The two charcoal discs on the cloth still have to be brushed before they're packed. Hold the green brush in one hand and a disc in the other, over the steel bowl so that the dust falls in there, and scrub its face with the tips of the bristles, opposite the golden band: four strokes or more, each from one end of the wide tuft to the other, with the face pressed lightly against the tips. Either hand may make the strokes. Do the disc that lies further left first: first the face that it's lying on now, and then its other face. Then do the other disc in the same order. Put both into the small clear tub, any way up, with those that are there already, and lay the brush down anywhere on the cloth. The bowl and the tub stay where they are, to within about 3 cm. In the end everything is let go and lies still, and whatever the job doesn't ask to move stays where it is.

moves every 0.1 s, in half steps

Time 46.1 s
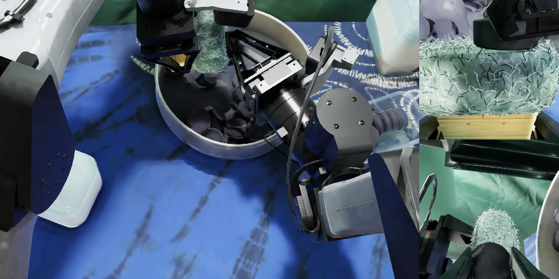C566 R521636345446500584514599509030 L505642345523597500507499400068

R482506604506492500490 L506498498
R486504579506492500490 L508498495
R488504555504492500490 L508498497
R491504507500492498490 L504498498
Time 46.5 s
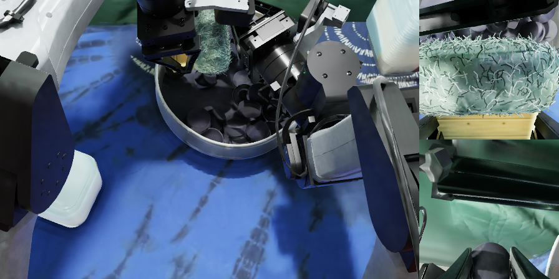C566 R520636361445497584513598512030 L505642344525597500507498400068

R492504475496492498490
R496506428494494498490
R497506390490494497490
R497502368492492499490 L498500504
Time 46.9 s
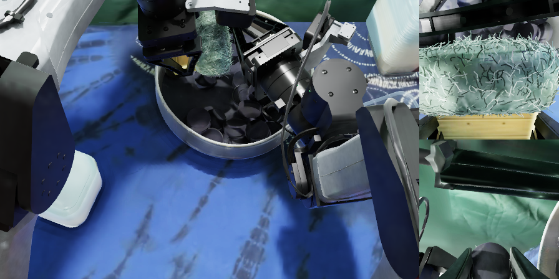C566 R521637353446500584514599509030 L506641344526597499507497400068

R495496366496492498490 L498500506
R493502388496490498490 L498500504
R493502410498492498490 L496500502
R489508461496492498490
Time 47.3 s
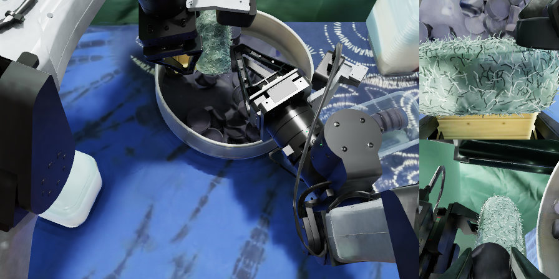C566 R522635339446500584514599509030 L506641344526597499507498400068

R486514495496492498490
R481516542496492498490
R476516578498492498490
R478508600502492500490
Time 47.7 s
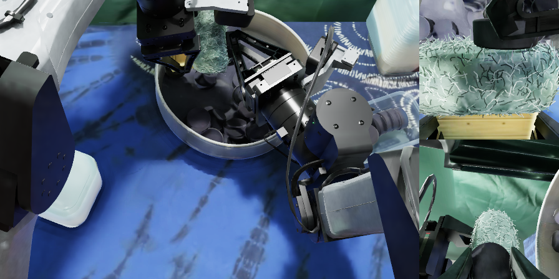C566 R521636345446501584514599508030 L505642345523597501507499400068

R480504602506490500490 L506498496
R484502578506490500490 L506498496
R486504555504490500490 L506498496
R489506507500492498490 L504498498
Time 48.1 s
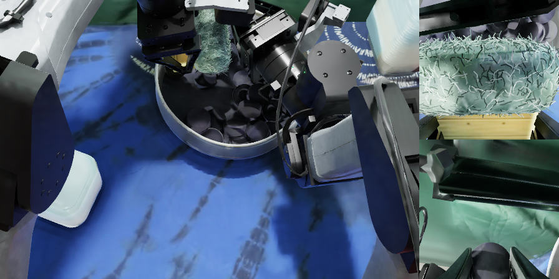C566 R520636362445497584513598512030 L505641345525597500507498400068

R492508475496492498490
R496508428492494499490
R499508390490494497490
R497502368492494499490 L498500506
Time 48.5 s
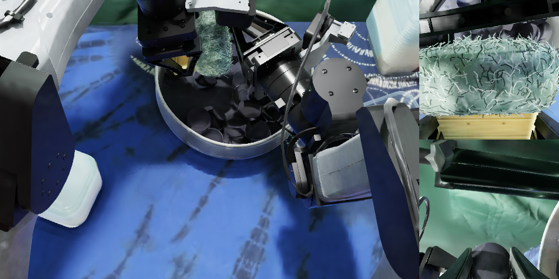C566 R521637355446500584514599509030 L505641343526597498507496400068

R495498366494492498490 L498500506
R495502388496492498490 L498500506
R495504412498492498490 L498500504
R501512432494492494490
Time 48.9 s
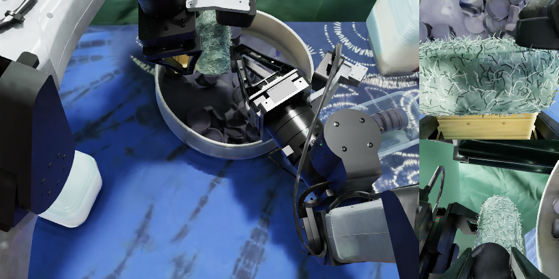C566 R522635338446501584514599508030 L506641344526597499506498400068

R507516439491492489490
R518516428488490475490
R532518417487490461490 L496500500
R526514422490486445490 L494500502
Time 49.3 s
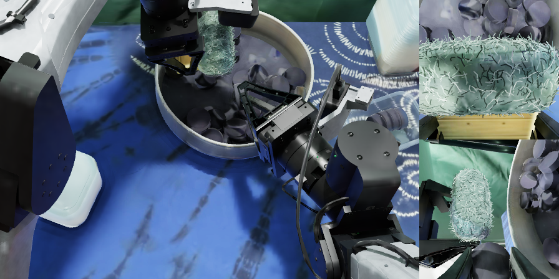C566 R525641326443523579526596491030 L507641344526596499506498400068

R511514437495478432490 L492500503
R500514456498468422490 L492500503
R498502470503462415490 L492500503
R496506472505450411490 L492500503
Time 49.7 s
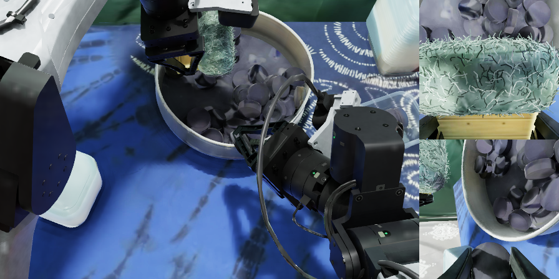C566 R524647315444556562561578485030 L507641344526596499506498400068

R500516474503446407490 L492500503
R504522478500438406490 L492500503
R508532475498432406490 L494500502
R512534477497422408490 L496500502
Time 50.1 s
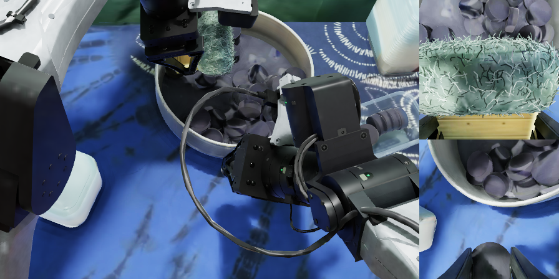C566 R522651308456581539588548501030 L506641344526597499506498400068

R514532475495416408490
R514532477491408410490
R514534475487404415490
R516532477483398417490
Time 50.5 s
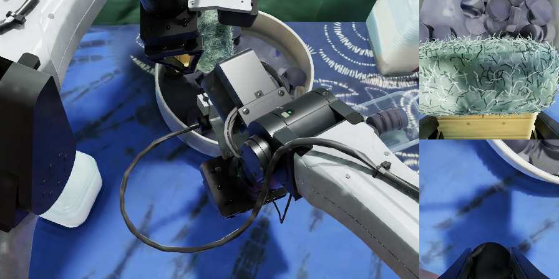C566 R521658300489599508588506548030 L506641344525597500506499400068

R516532475478392420490
R516530477474390426490
R516530477468390428490
R517528483469402438490
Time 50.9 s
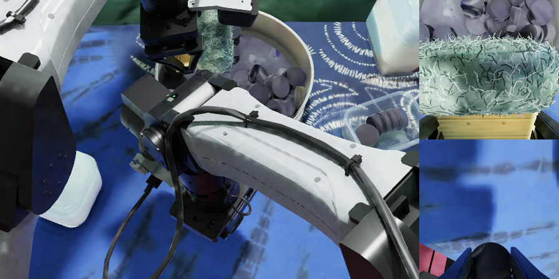C566 R520664293527596492548494588030 L506641344525597500506498400068

R515528489470414448490
R516530497479438464490
R516534501486456475490
R516528505493474485490
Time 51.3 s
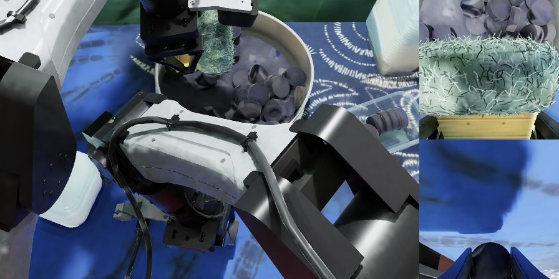C566 R520670292546589492519499598030 L506641344525597500506498400068

R514522505497484490490
R516512501499490492490
R518506499499492492490
R522504496497494490490
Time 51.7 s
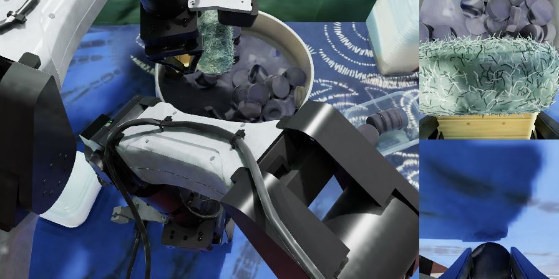C566 R520672293546589493516499599030 L506641344525597500506498400068

R522504496497494490490
R522504496497494490490
R522502496497496492490
R520502494497496492490
R516502495498498494490
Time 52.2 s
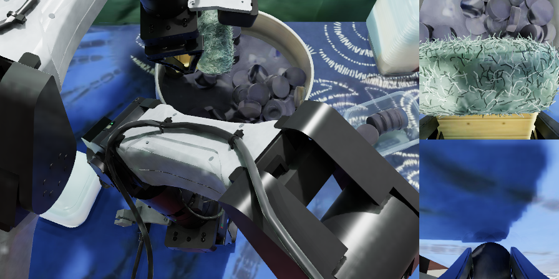C566 R521672293548588494514499599030 L506641344525597500506498400068

R512502497
R508500497
R504500498
hold
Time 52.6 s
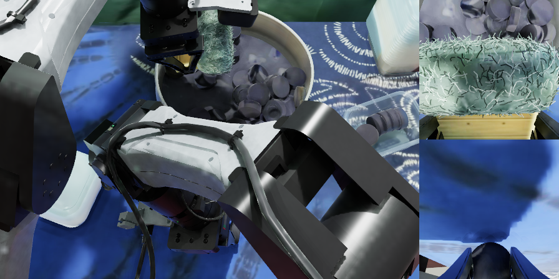C566 R522673292549587494513499599030 L506641344525597500506498400068

hold
R502502498
R502506498
R500508498
R498510500
R496508502502500502539
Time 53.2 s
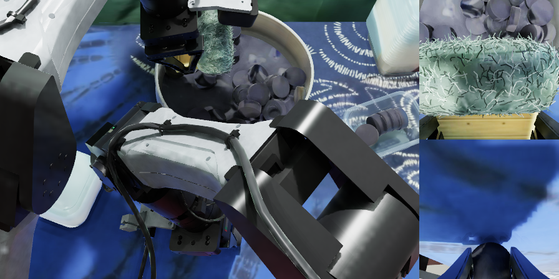C566 R523673292550586493513500599034 L506641344525597500506498400068

R496506502502500502539
R494504504502500502530
R494504504
R494502504
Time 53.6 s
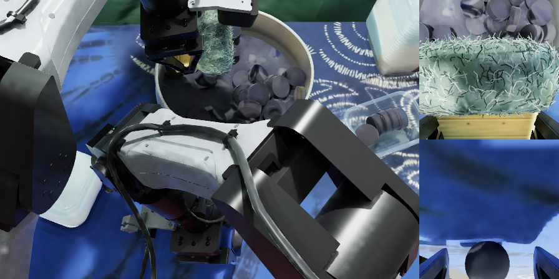C566 R523674291550586493513501599068 L506641344525597500506498400068

R494502504
R494502504
R496500504503502510500
R498500502503502518500
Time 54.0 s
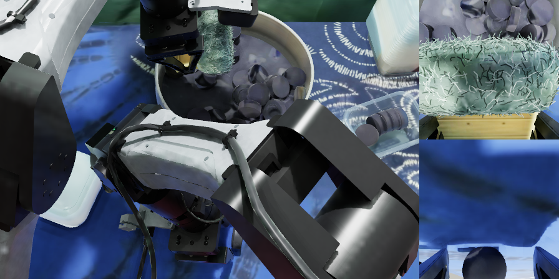C566 R522674292549587494513500599068 L506641344525597500506498400068

R500494498505500542500
R498486498507500564500
R496484496509498588500
R497484488506492602500
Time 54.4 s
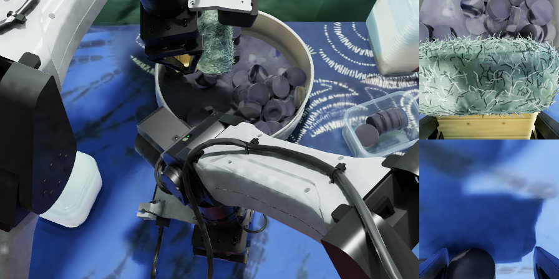C566 R525675294517599503518494598068 L506641344525597500506498400068

R496482480505486612500
R488482477507480618500
R480482474507474614500
R470480472511472609500
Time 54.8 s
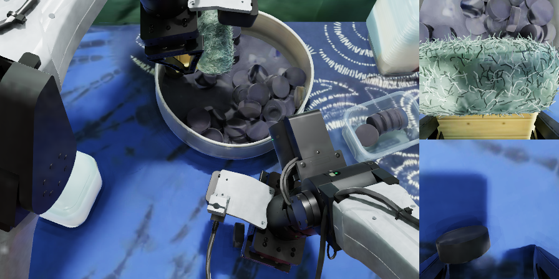C566 R530675294464593511524498597068 L506641344525597500506498400068

R462474477513470591500
R462474477514472575500
R465474485512478551500
R469474490511484533500
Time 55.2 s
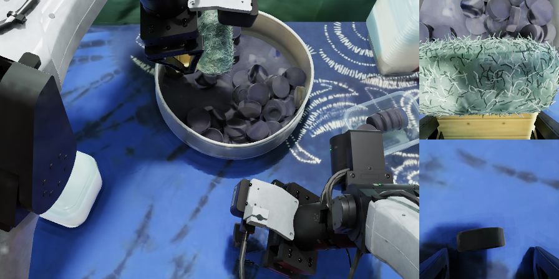C566 R527675292437577510517501599068 L506641344525597500506498400068

R474476496508488521500
R482480499505494516500
R486484499505496514500
R486486499503496512500
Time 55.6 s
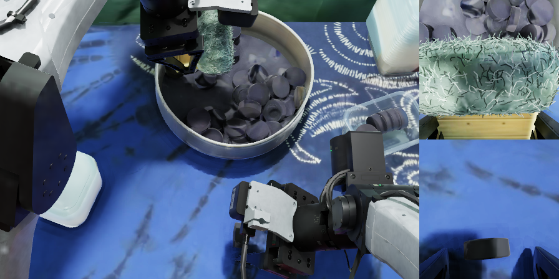C566 R526674291433574509514500599068 L506641344525597500506498400068

R490488499503498510500
R494492500502498506500
R496494500
hold
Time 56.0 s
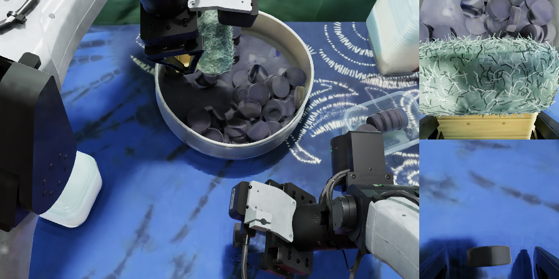C566 R525672291430571509513500599068 L506641344525597500506498400068

hold
hold
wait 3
R504506500
R504510498
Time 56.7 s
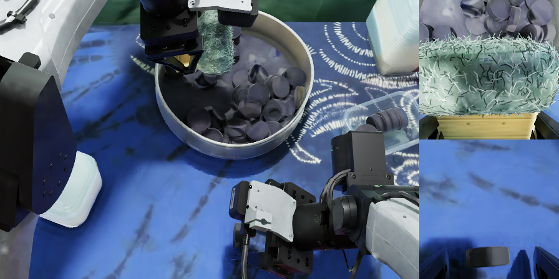C566 R525672292430571510513499599068 L506641344525597500506498400068

R506516496
R507522493
R506518494
R504512494
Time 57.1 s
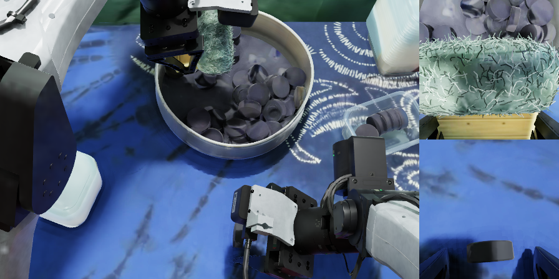C566 R525674291430571510513499599068 L506641344525597500506498400068

R502506498
R502506498
R502506498
R502506498
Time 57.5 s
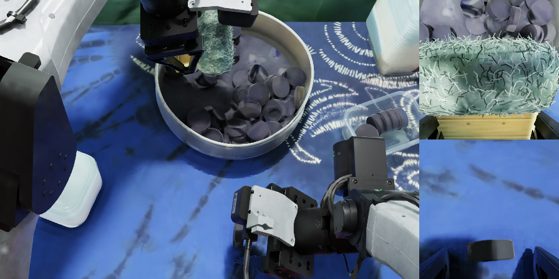C566 R525674291430571510513499599068 L506641344525597500506498400068

R502506498498500500460
R500504500498500500460
R500502500500500500460
R500500500500500500470
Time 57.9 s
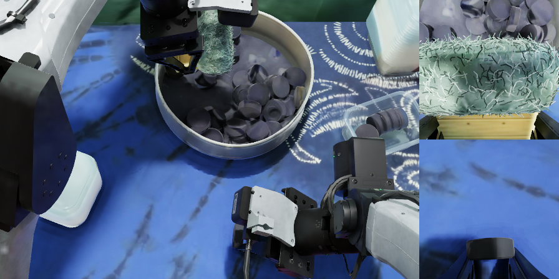C566 R526675291430571509513500599030 L506641344525597500506498400068

R500500500500500500472
R500500500500500500472
R507484509510500499472
R514468519518498499490
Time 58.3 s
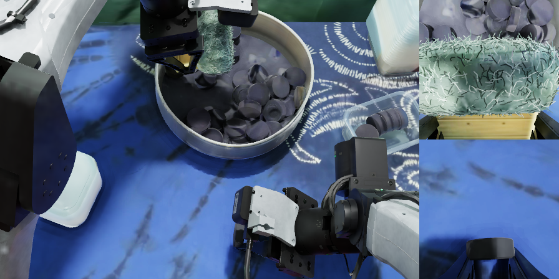C566 R526674291430571511513498599030 L506641344525597500506498400068

R528426550548494494490
R537390581574488492490
R530370626607482489490
R515370643625474486490
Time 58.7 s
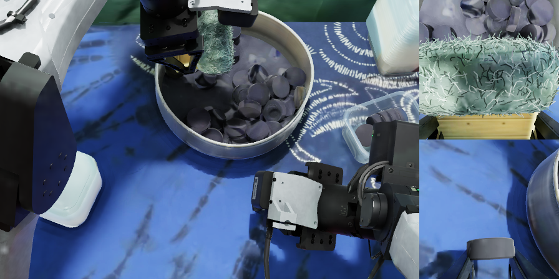C566 R531661304432564536509459591030 L506641344525597500506498400068

R499382641629470486490
R491388635625470486490
R480408622611470487490
R473434609595472486490
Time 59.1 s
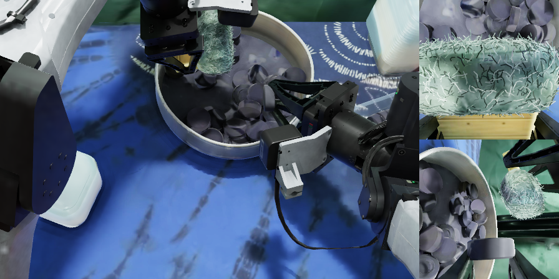C566 R532641331431529566492406533030 L506641344525597500506498400068

R460462598569476488490
R454472598552482492490
R457474586532488495490
R465478569518494499490
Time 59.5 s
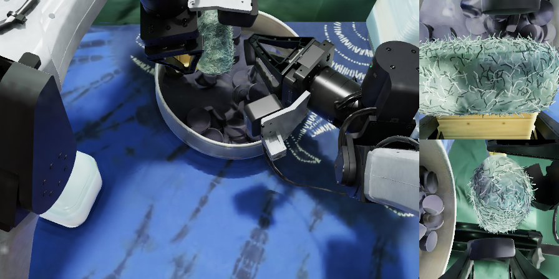C566 R526639345424514564485401505030 L506641344525597500506498400068

R479480544510500499490
R488480531508504499490
R494480523506504500490
R498480522506504500490
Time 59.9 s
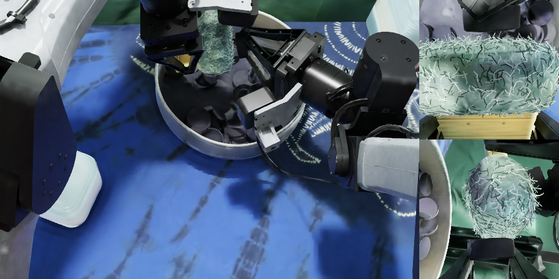C566 R524639347423514562485401503030 L506641344525597500506498400068

R498480522506504500490
R498482522506504500490
R499488516
R501494510
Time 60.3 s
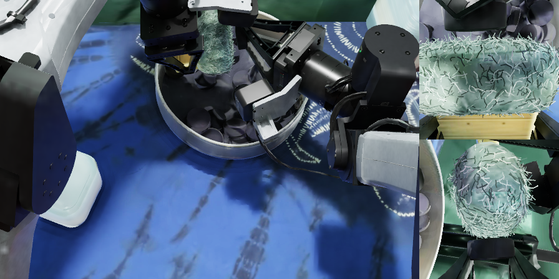C566 R524637349424512564485401501030 L506641344525597500506498400068

R500496506
R498496502
hold
hold
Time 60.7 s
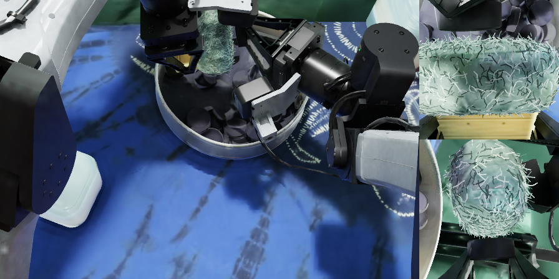C566 R523636350424512564485401501030 L506641344525597500506498400068

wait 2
R492502503
R484504505
R472508532
R467508559502502502490
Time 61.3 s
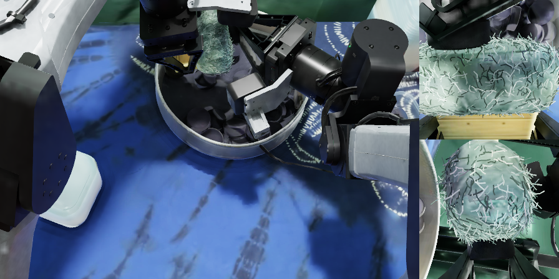C566 R521637353424511564485401500030 L506641344525597500507498400068

R476504570
R483506566502500502490 L504500498
R492504521500498500490 L508500497
R495504482496498500490 L506500498
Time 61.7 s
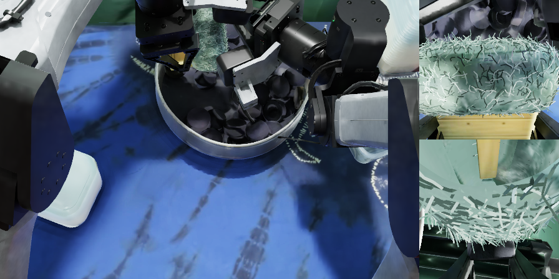C566 R518637362424510564486401498030 L504642345524597501508499400068

R501502438 L509500493
R504502397494500498490 L509500493
R504498371 L508500495
R501494365498494500490 L506500500
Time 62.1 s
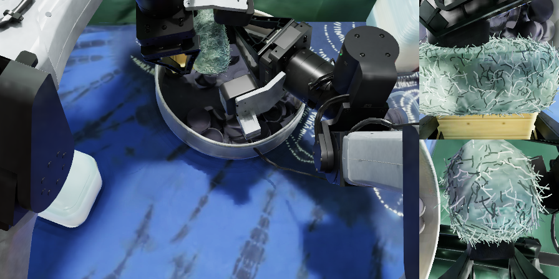C566 R520637351427512567485401501030 L505641344525597499508497400068

R499500388498492500490 L504500502
R497502410498490500490
R493508456496490500490
R487512489496490500490
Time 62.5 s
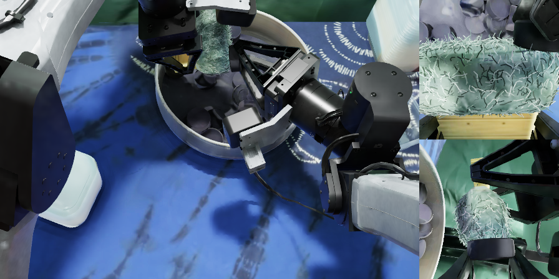C566 R521635340428511568485401500030 L506641344526597499506498400068

R483514535496490500490
R478514574496490500490
R478506596500490500490
R480500598504490500490 L502500496
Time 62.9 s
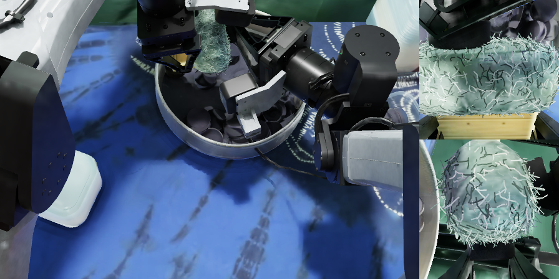C566 R520637354427511568485401500030 L505641345524597500507499400068

R482502576504490500490 L502500496
R484506551502492500490
R488508503498492500490
R492506477496496500490 L501500492
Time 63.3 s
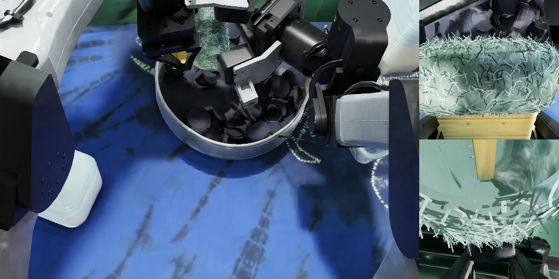C566 R519637362425510565486401498030 L505642346524597502508500400068

R497506434494498498490 L503500490
R500506396492498499490 L504500494
R502498371496496498490 L502498500
R499496364498492500490 L501494508
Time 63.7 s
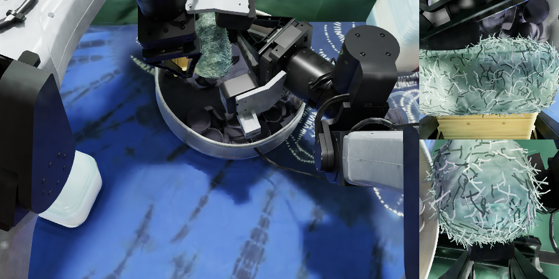C566 R521637349428512568485401501030 L506642343525597497507496400068

R497502386498490500490 L499496510
R495504408498490500490 L497496510
R490506455498490500490 L497496508
R487510489496490500490 L496496506
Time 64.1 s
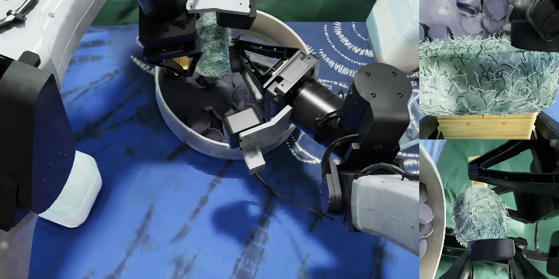C566 R521636340428511568485401500030 L506642344526597498506497400068

R483514535496490500490 L496496504
R478512574496490500490 L496496504
R478506596500490500490 L498496502
R480500600504490500490 L502494500
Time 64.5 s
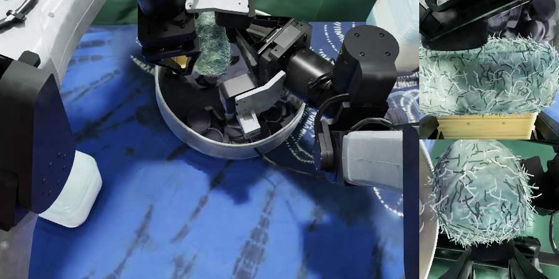C566 R520637352427512568485401501030 L505642344524597499507498400068

R482502576504490500490 L502494500
R486506551502492500490 L502494500
R490506505498492500490 L500496500
R494508478 L504496494
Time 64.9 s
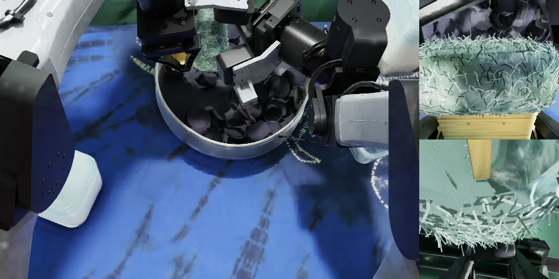C566 R518637362425509565486401498030 L505642346524597501508499400068

R499508436494498498490 L505498492
R502508398492500499490 L506498494
R504498371 L504498500
R501496365498494500490 L502498504
